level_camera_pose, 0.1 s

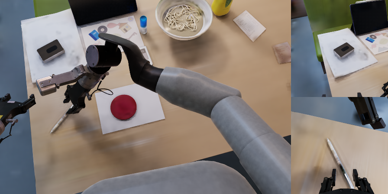R -254 773 254, -57 77 -29, -47 -1 88, 36. L -392 710 257, 4 62 78, 100 -2 -4, 71. Camera 815, 0 94 34, 100 0 0
R437693314443577471453499588036 L402677314504562578600498496071

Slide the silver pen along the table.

R434698311444577470452500588030
